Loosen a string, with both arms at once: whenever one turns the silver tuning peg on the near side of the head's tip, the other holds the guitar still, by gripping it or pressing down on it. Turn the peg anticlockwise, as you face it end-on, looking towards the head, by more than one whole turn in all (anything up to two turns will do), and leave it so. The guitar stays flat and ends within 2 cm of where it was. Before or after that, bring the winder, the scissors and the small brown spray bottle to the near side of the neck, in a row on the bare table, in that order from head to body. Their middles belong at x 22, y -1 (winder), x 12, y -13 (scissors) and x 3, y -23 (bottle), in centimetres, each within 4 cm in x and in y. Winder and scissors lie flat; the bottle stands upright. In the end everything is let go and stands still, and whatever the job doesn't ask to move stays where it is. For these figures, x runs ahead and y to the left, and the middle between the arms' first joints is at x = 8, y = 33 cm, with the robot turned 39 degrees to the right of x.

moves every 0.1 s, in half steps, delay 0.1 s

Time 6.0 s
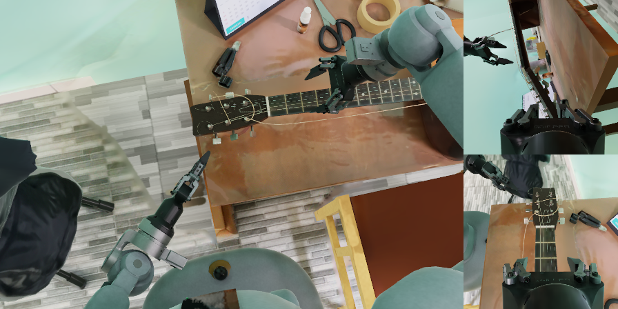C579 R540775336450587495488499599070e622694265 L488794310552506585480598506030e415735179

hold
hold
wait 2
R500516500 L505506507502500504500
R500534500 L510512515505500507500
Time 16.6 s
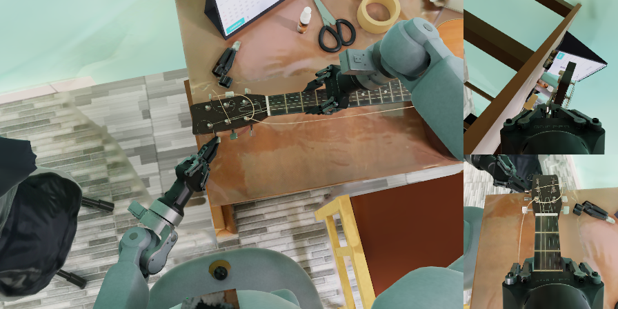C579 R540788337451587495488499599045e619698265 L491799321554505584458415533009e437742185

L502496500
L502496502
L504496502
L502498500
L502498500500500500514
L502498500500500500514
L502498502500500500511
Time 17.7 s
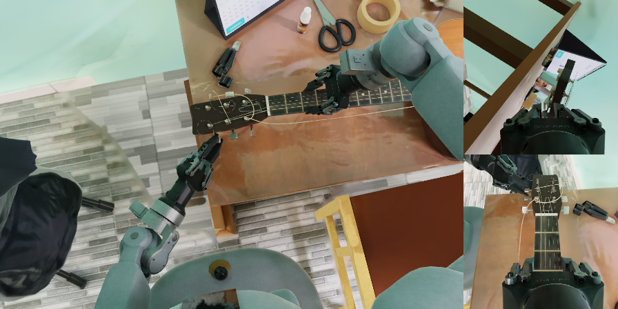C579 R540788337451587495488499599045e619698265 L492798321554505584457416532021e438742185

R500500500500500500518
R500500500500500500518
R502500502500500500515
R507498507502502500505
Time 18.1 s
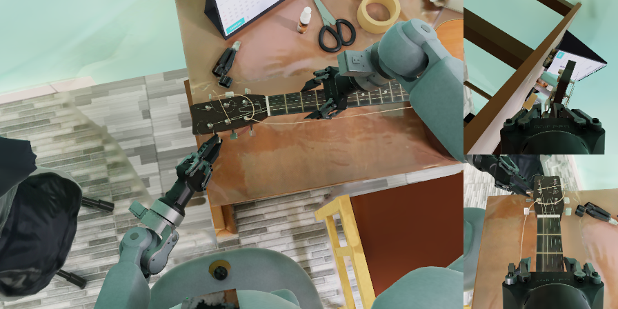C579 R539788335450587494487500599060e619698265 L492798321554505584457416533021e438742185

R507498507
R505498505
hold
hold
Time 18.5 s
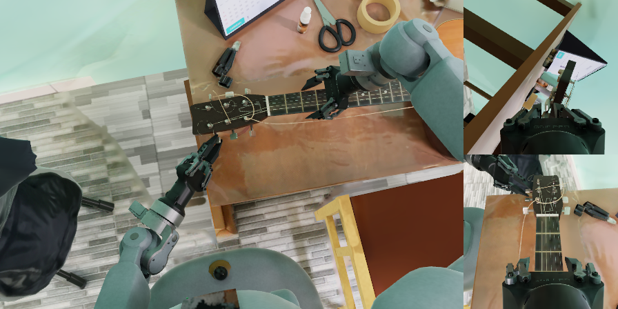C579 R539788336450587495488499599062e619698265 L492798321554505584457416533021e437742184

R500476504 L493500491
R498454504 L485498480
R486438514506488497500 L478494466e453488477
R474438519509478493500 L473486463e439484475
R457456527511476493493 L481480460502502500529
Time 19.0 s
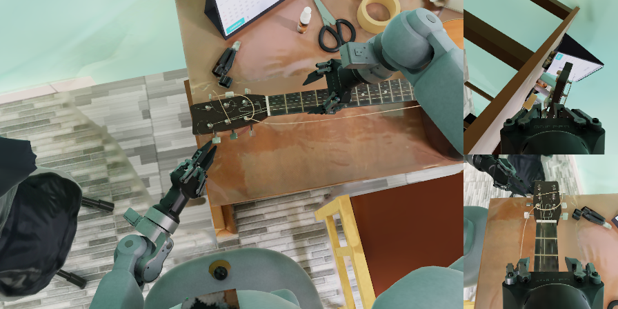C579 R539780337453588494483498599062e619696267 L488798316553506584457416533021e432740181

R451476530509478493493 L486472463502502498529
R449490528507478493495 L487470471502500498520e453480477
R452494534509478493500 L485472480502500500505e444480487
R452498534509478493500e458492555 L499482488
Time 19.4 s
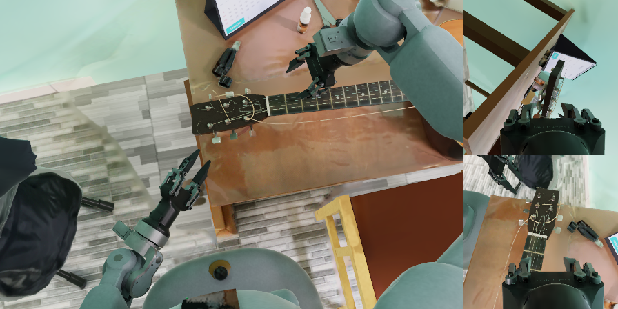C579 R530775343459591493467493594056e612697276 L484794310553505584457416532050e424737175

R451502532507478493500e458486555 L504490498
R454506534509480493500 L502496502
R455512531509480493500 Le471496513
R455518530507478493500 Le468494516
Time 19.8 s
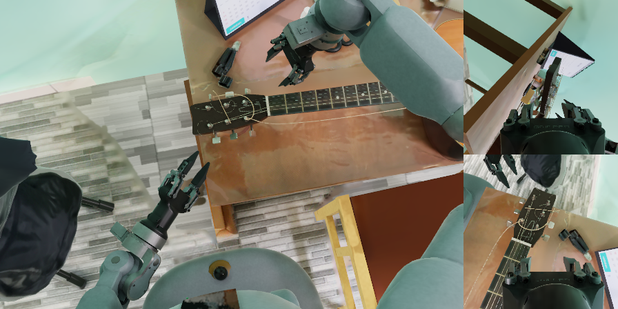C579 R521776350465593493453489587056e603696286 L484792309554505584457416532050e420735175

R457522529507478491500
R459524529507480491500e449486542
R461528527507480493500e452482540
R467532528509480493500 Le473494513
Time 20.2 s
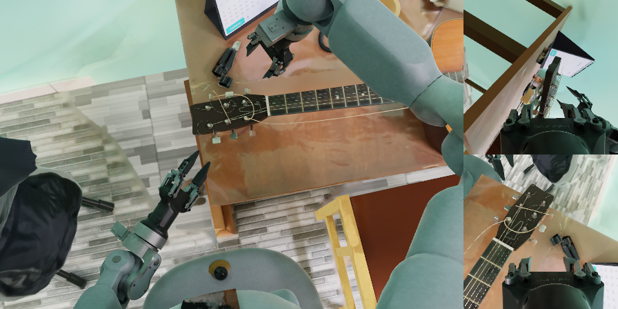C579 R512781355471595493439487578056e592696294 L484792309554505584457415532050e417735176

R467534526509480491500 Le470494516
R465536524509478491500
R465536524509478493500
R470534522507482493500
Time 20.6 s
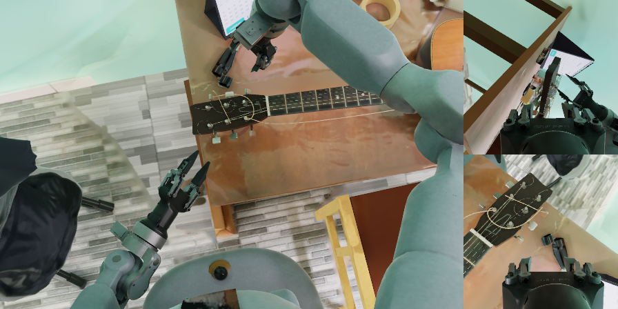C579 R505788361477597496427486567056e581695300 L484792309554505584457415532050e414734178

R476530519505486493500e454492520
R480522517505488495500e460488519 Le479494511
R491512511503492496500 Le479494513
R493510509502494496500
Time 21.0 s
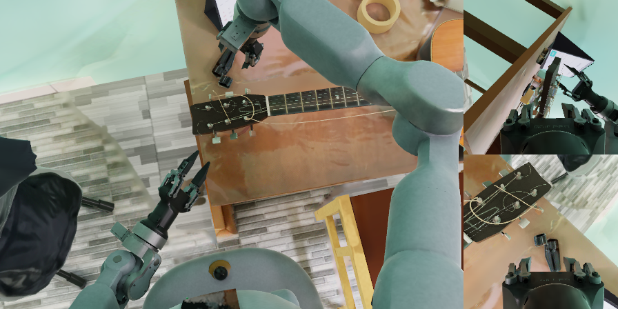C579 R500793363481598498421486559056e574695303 L484792309554504584457416532050e412734179

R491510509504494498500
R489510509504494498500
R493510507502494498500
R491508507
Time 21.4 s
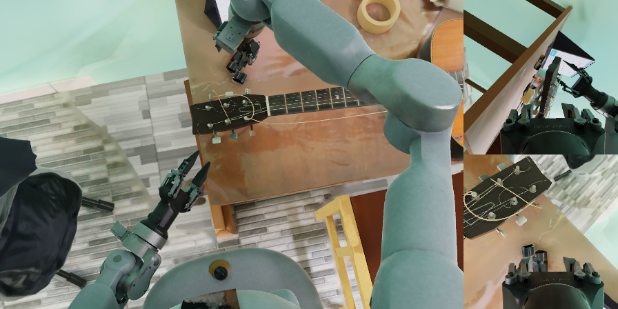C579 R498795365483599499418486555056e570695304 L484792309554505584457416532050e411734180

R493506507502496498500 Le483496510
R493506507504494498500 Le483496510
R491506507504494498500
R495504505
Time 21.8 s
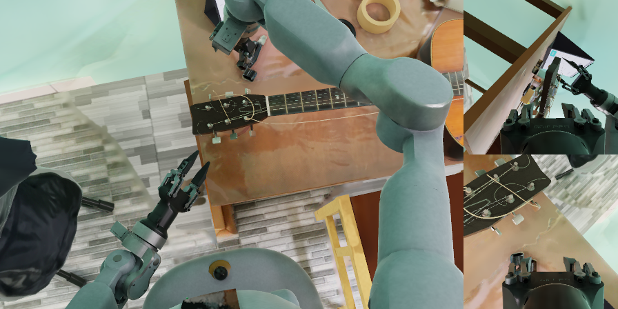C579 R497797366484599500416487552056e567695304 L484792309554505584457415532050e410734181

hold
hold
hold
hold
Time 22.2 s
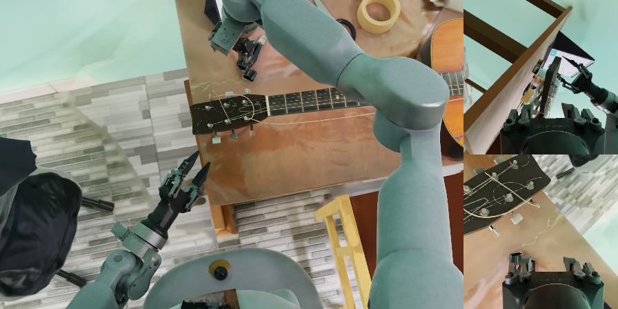C579 R497797367485599500415487551056e566695305 L484792309554505584457416532050e410734181

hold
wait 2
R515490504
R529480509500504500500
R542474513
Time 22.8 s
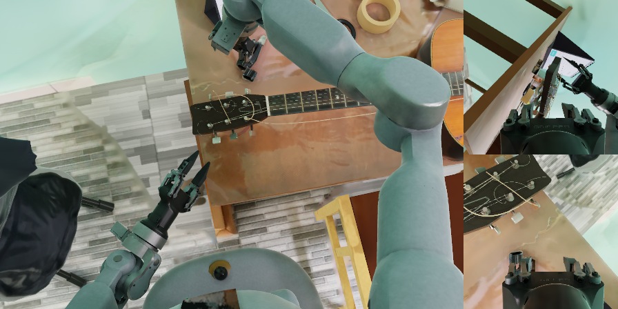C579 R498796367485599500415487551056e567695305 L484792309554505584457416532050e409734181

R540474513500504500500
R535492510498504500500
R529508507
R527514505
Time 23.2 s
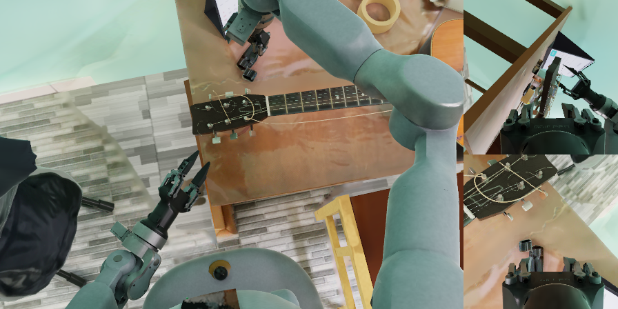C579 R505793370485599500416487553056e572693305 L484792309554505584457416532050e409734181

R518510502
R516510502500504500500
R514512500
R518514500
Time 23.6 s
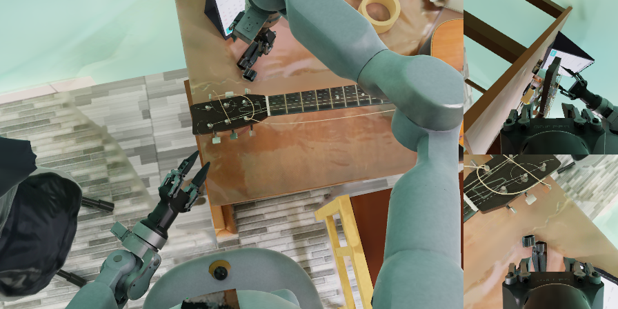C579 R508794371484599501417487554056e573693304 L484792309554505584457416532050e409734181

R514510500
R514510500
R514510500
R516512500
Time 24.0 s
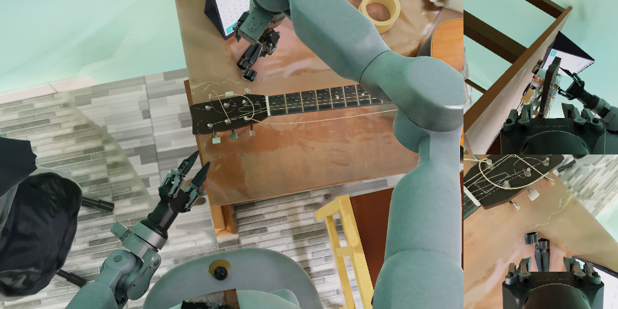C579 R510796371484599501417487555056e573693304 L484792309554505584457416532050e409734181

R512510499
R508506497
R504504498
R504504498
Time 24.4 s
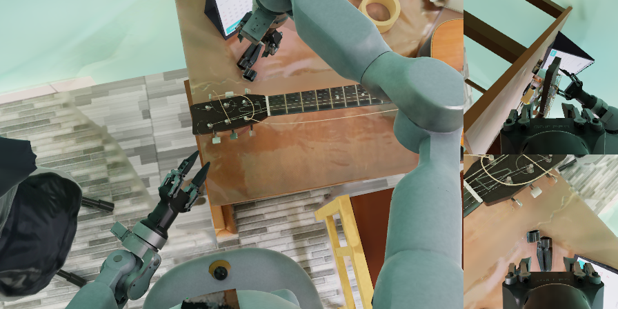C579 R511797372485599501417487555056e574694304 L484792309554505584457416532050e409734181

R504504498
R504504498
R504502498
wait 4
R494522499
R490544497500502500500
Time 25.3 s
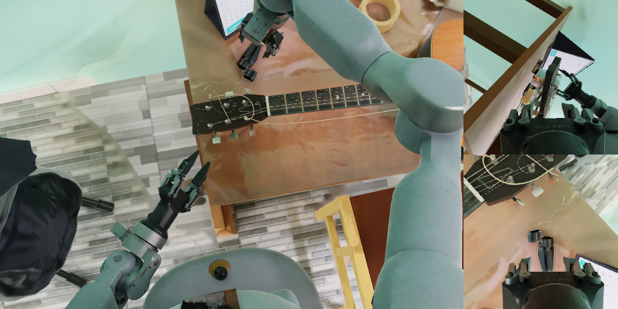C579 R512798372485599501418487555056e573694303 L484792309554505584457416532050e409734181

R489558493
R491558495
R498544498
R500534498
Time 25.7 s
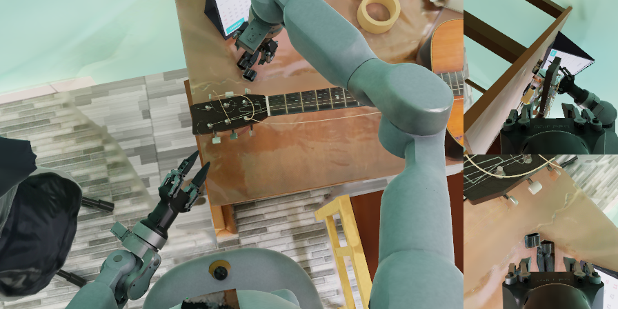C579 R510808371484599501418487556056e568698303 L484792309554505584457416532050e409734181

R500516502500502500460
R500506500500500500460
R498500500500500500460
R500500500500500500465
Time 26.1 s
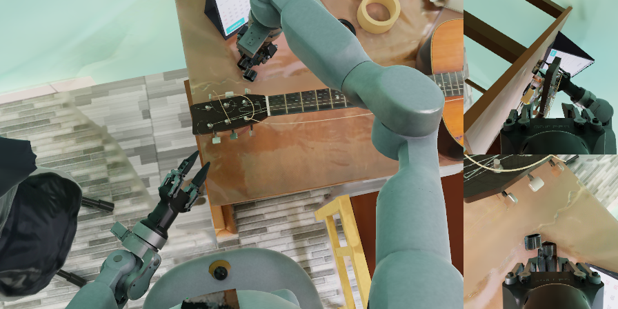C579 R510811371485599501418487556035e566699303 L484792309554505584457416532050e409734181

R500500500500500500465
R498500500500500500465
R500486500
R500474498
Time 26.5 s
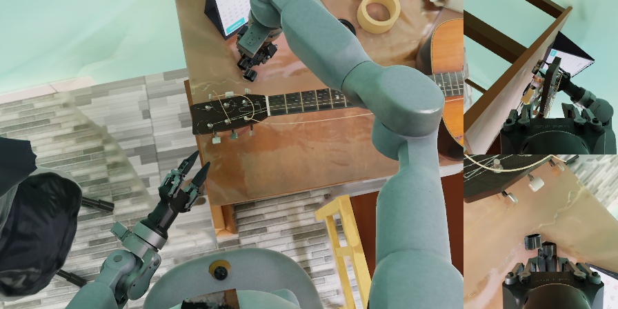C579 R510811370485599500418487556035e567699303 L484792309554505584457416532050e409734181

R500454496
R499440494
R497432490
R497430488e544486495
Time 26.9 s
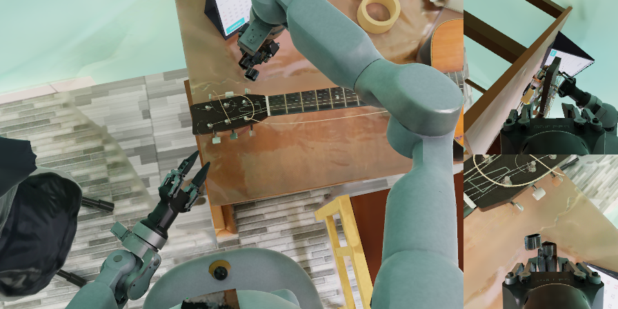C579 R511803368485599500418488556035e572697302 L484792309554505584457416532050e409734181

R497454494e526496495
R496482500
hold
hold
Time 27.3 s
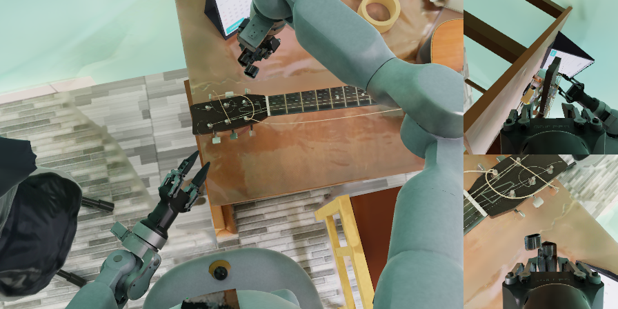C579 R510795367484599501418487556035e577695302 L484792309554505584457416532050e409734181

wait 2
R501470492500502500490
R502442482
R501414474
R500402466502502502490
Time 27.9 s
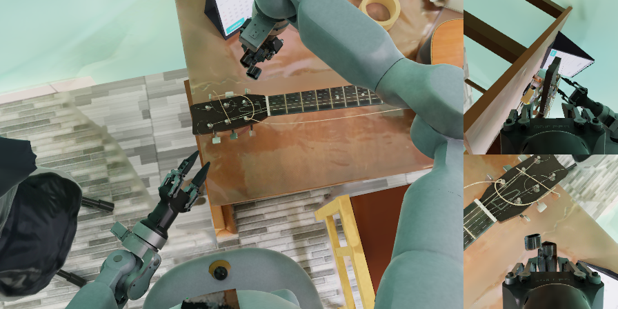C579 R511789364485599500419488557035e582693301 L484792309554505584457416532050e409734181

R501414454
R502430445
R503454443e547462490
R504468447e541460491
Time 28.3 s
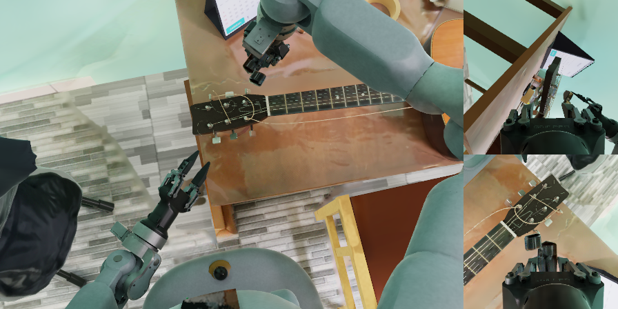C579 R513773354485599501420487559035e592688298 L484792309554505584457416532050e409734181

R508480449
R508486445
R505492443500500500490
R507500439
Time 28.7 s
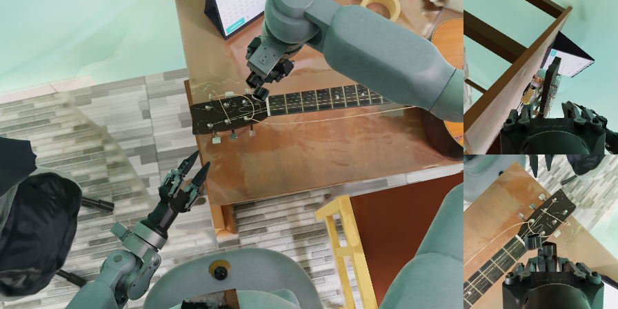C579 R514769344485599502420487559035e600683295 L484792309554505584457416532050e409734181

R507502439e530476484
R509502441e531472486
R511498444500500500490
R507498443
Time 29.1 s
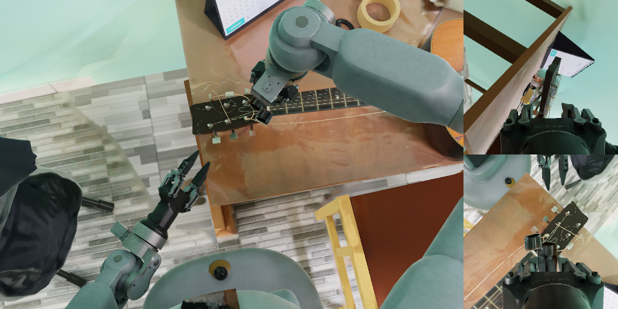C579 R516770333485599501420487559035e606680292 L484792309554505584457416532050e409734181

R505502439
R507506439
R507514443500500500490
R508520445e518492484
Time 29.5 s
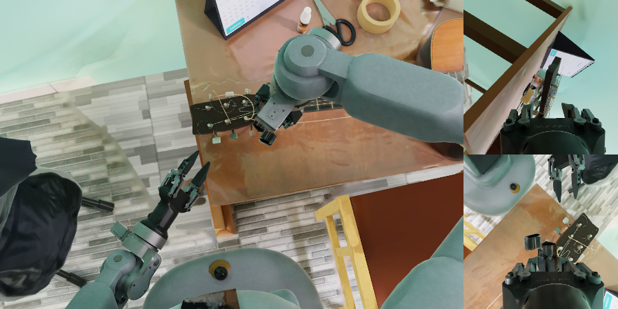C579 R518770321485599502421487560035e611679288 L484792309554505584457416532050e409734181

R508530447e514494486
R508534453498500500490
R506544463
R504550467
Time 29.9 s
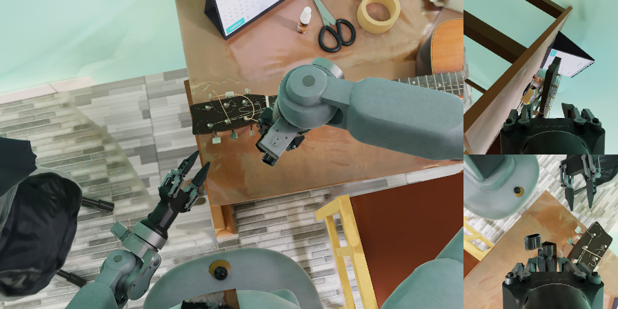C579 R519776312485599502421487560035e613680285 L484792309554505584457416532050e409734181

R505554475500502500490
R504556479
R502558484
R501558488
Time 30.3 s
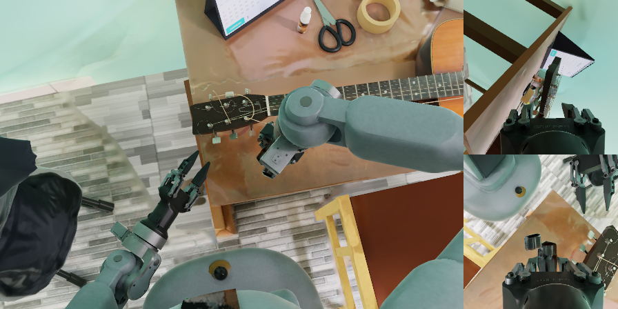C579 R520787308484599502422486560035e613683283 L484792309554505584457416532050e409734181

R501560490
R503560490e491536491
R501536492e495526491
R499532494498502500490
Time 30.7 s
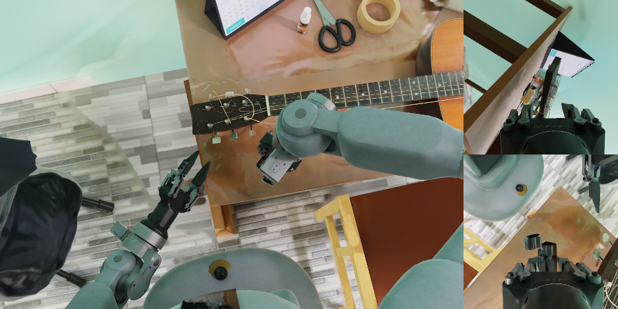C579 R521798306485599502421487560035e612689283 L484792309554505584457416532050e409734181

R496534498
R499536494
R499522494
R500518498
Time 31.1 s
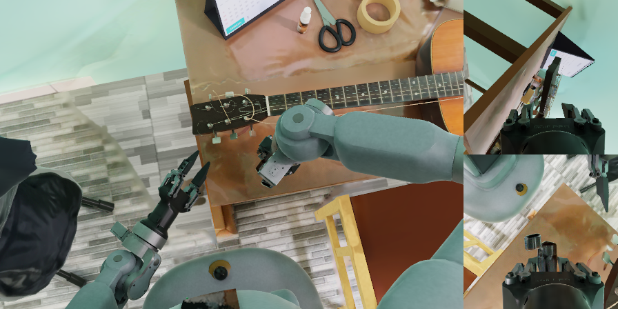C579 R521803305485599502422487561035e610692282 L484792309554505584457416532050e409734181

R498520500
R500520496
R498516496
R498514498
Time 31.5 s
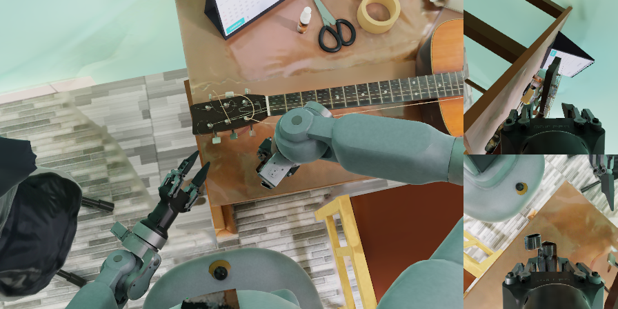C579 R521806305485599502422487561035e610693282 L484792309554505584457416532050e409734181

R498514498
R500514498
R498514498
R498508498500500500516
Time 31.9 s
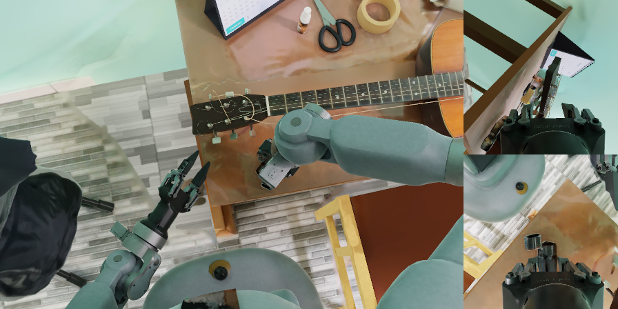C579 R521809305485599502422487561035e609694282 L484792309554505584457416532050e409734181

R498504498500500500516
R498502498500500500514
R498502498500500500506
hold
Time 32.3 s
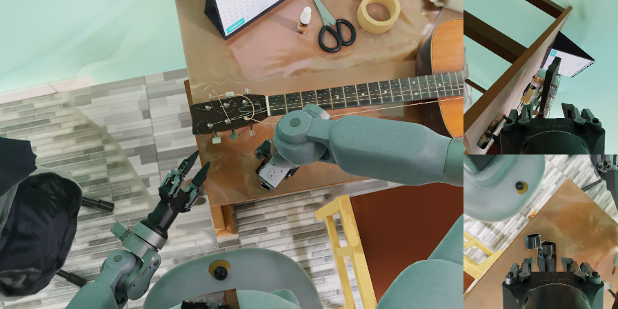C579 R521810305485599502422487562049e609694282 L484792309554505584457416532050e409734181

hold
hold
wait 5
R502476504500502502500
R503452508
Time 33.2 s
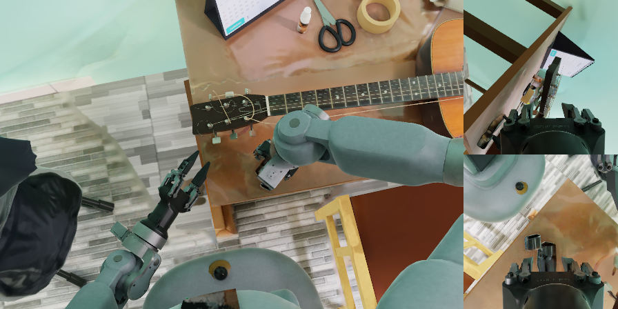C579 R521809305485599502422487562050e609694282 L484792309554505584457416532050e409734181

R505430522499516508500
R503422528498530514500
R510422535500536514500
R508422533500536516500
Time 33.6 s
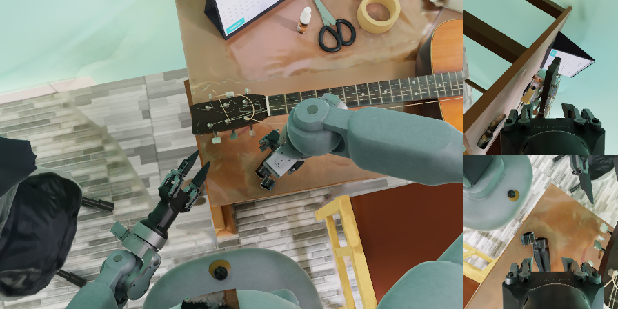C579 R522797308479598502433484573050e615689278 L484792309554505584457416532050e409734181

R508424533500536516500e541480455
R512428535500534514500e537484455
R512432537498534516500
R516434546498536516500
